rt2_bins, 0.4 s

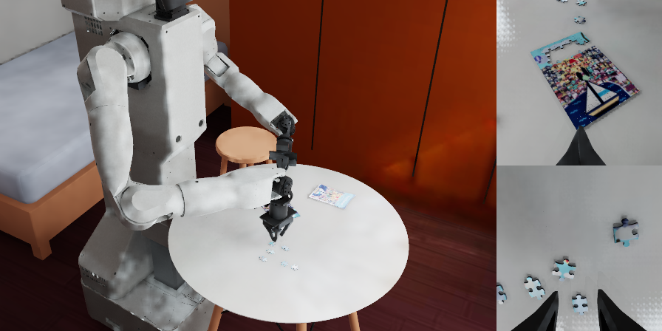R 505 -31 35, 0 0 -100, 19 98 0, 33. L 359 228 52, 37 -76 -54, -90 -44 0, 0. Camera 1238 -1272 1292, -46 68 -56, 83 56 0

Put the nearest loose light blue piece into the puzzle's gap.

0 130 122 121 128 128 99 163 128 128 128 128 128 128 255
